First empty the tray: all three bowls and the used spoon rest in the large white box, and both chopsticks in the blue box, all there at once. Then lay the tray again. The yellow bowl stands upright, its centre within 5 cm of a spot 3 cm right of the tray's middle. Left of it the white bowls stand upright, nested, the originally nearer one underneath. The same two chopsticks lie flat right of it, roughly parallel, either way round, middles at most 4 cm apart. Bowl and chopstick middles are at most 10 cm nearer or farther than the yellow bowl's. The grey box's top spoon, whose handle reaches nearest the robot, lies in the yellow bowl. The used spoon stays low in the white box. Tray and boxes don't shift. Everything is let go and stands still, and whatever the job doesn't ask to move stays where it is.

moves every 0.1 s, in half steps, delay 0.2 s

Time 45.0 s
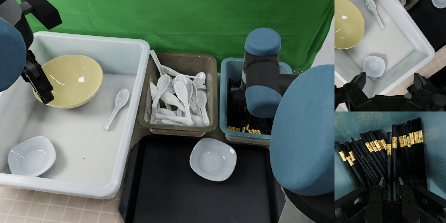C555 R562686380515599508406511533023 L434612338502600500567498426085

R496480499
R494464497
R487436476501500508500
R482410454502502514500
R472396409508504531500
R466388367510506547500
R459404330517510568500
R452420305521512584500
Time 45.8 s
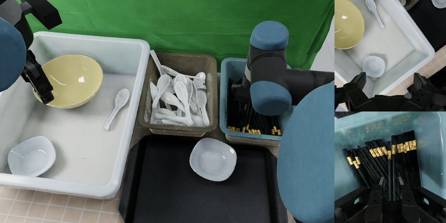C555 R559675373507599509406504534023 L434612338502600500567498426085

R451468297527512595500
R449512299529514599500
R453552327528512589500
R459580356526512577500
R468578397522510558500
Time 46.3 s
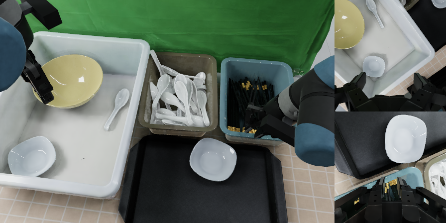C555 R553670343464591520417459537023 L434612338502600500567498426085

R478570428517508540500
R486550455511504525500
R492534473508502515500
R496520486505502509500
R497510492
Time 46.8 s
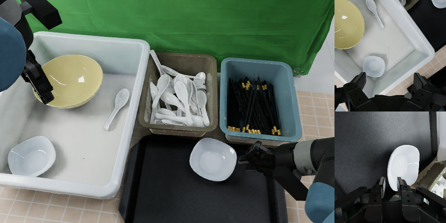C555 R549680330444577529431436535023 L434612338502600500567498426085

R500504498
hold
hold
hold
hold
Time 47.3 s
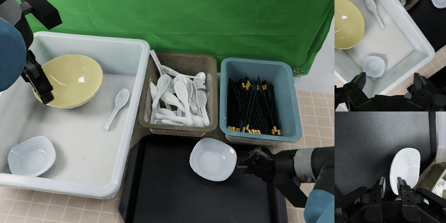C555 R548682329442575531433434535023 L434612338502600500567498426085

R491512505
R479526511
R470538516
R462548519
R464544517
R468538514
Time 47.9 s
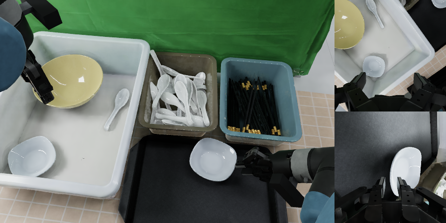C555 R546685330442575531433434535023 L434612338502600500567498426085

R475528511
R481520507
R486514504498500500477
R490508501498500500477
R494504501498500500477
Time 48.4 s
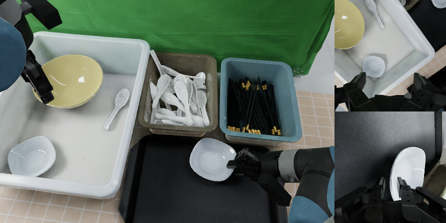C555 R543689332442575531433434535023 L434612338502600500567498426085

R496502501
R498502500500498500491
R498502500500498498493
R500502500500498498493
R500500500500500498493
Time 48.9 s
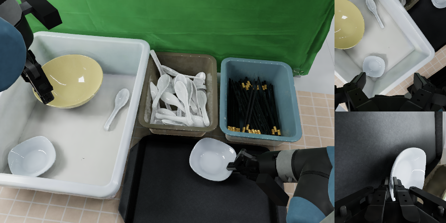C555 R542690333442575531433434535007 L434612338502600500567498426085

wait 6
R499492490500500502493
R497484480501500504493
R493464465503500508493
R491448451503500510493
R491440451503500510493
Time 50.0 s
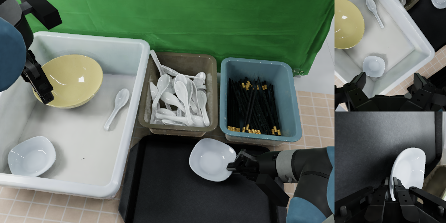C555 R542689331442575531434434535006 L434612338502600500567498426085

R492438457503500508494
R494448469
R495460478
R496474488
R497484494
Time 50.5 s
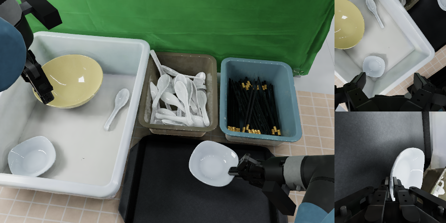C555 R541681325439572532436431534006 L434612338502600500567498426085

R499492496
R500494500
hold
hold
hold
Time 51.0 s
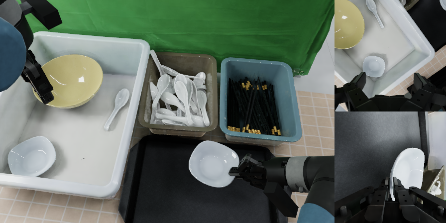C555 R540679324439572532436431534006 L434612338502600500567498426085

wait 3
R492490501500494500494
R484478500500490500494
R456446502500474500494
R430418503500458500494
R392388510500440498494
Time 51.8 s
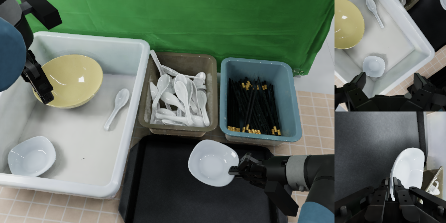C555 R539677324437572531436430532006 L434612338502600500567498426085

R363368514500424498494
R336364524500412498494
R316368530500404500494
R302386542500398500494
R293402550500396500494
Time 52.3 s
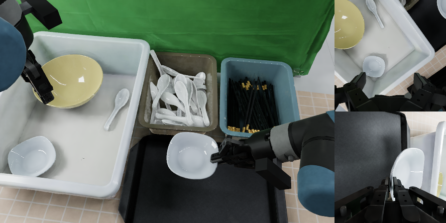C555 R521659327431572507428431508006 L434612338502600500567498426085

R286428559500394500494
R281448565500394500494
R277472572500396500494
R278492576500396500494
R280520573500396500494
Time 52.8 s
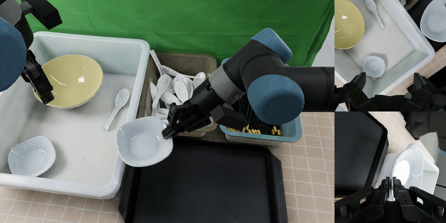C555 R491646336437572471435431469006 L434612338502600500567498426085

R281542571500394498494
R294582559500396498494
R305614548500396498494
R336652528498406498494
R364680512498414500494
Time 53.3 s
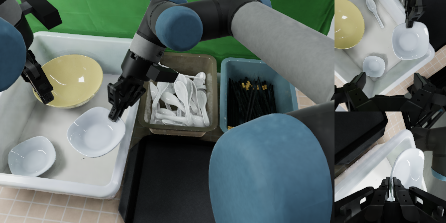C555 R459651348461572443460431440006 L434612338502600500567498426085

R402684495498432500494
R431678485498446500494
R459650483500464498494
R476624485500476498494
R489594489500486498494
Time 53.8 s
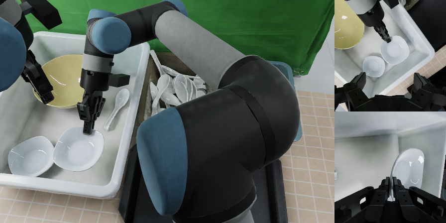C555 R442675349484572432485431430006 L434612338502600500567498426085

R493570493500492498494
R497550494
R497536496
R499526494
R499518494
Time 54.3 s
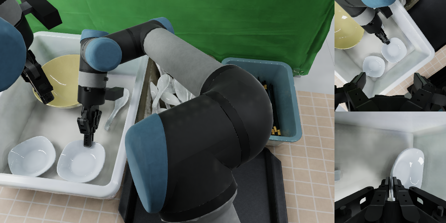C555 R441686349488572432488431429006 L434612338502600500567498426085

R501514494500498500515
R501512494498498500515
R501510494498498500515
R501508496498498500515
R499506496500500498506
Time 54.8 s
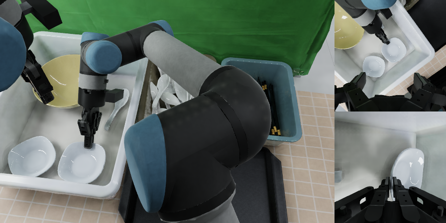C555 R441688348489572432489431429015 L434612338502600500567498426085

R500504498
hold
hold
hold
hold
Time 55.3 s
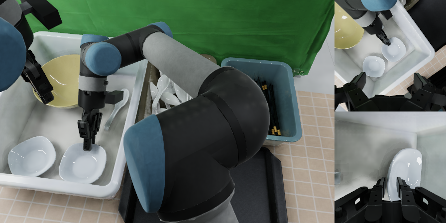C555 R441689348489572431489431429021 L434612338502600500567498426085

R502488512
R503476522
R502458532500502502500
R501444540500506502500
R480444519502522502500
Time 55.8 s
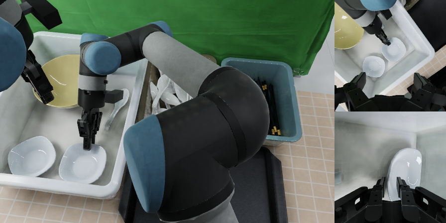C555 R441687349489572432488431429021 L434612338502600500567498426085

R459448495502538500500
R425454496504568499500
R396458504506594497500
R387472513508602497500
R386482519508604499500
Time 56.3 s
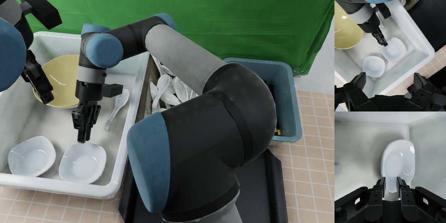C555 R435681350477573436474432432021 L434612338502600500567498426085

R407494512506586499500
R428500505504570501500
R451502498502548502500
R467502496502532502500
R481498496502518502500
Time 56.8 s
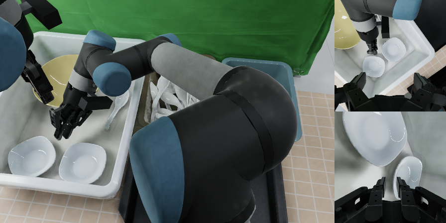C555 R421682352453576455444435449021 L434612338502600500567498426085

R488494498502510502500
R494490499
R496488501
R498488500
R498488500
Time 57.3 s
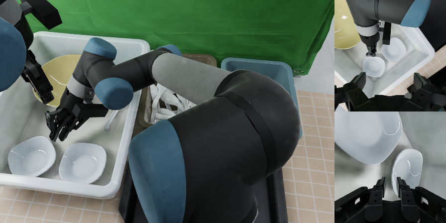C555 R418683352449576459440435453021 L434612338502600500567498426085

R498490500
R498492500
R498494500
hold
hold
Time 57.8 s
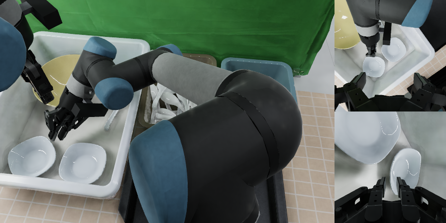C555 R418681352448576460441435453021 L434612338502600500567498426085

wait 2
R491514495
R481528490
R471542482
R465554476
R469552478
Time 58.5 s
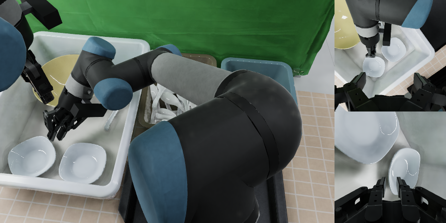C555 R417682351448576460441435453021 L434612338502600500567498426085

R473548479
R482538482
R486532486
R493524491498500498479
R495520495498500498479
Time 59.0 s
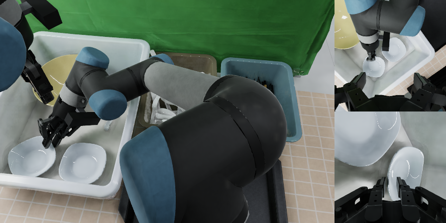C555 R412688348448576460441435452021 L434612338502600500567498426085

R499516496498500498479
R500514498
R500512498498500500493
R502512498498500500493
R502512498498500498493
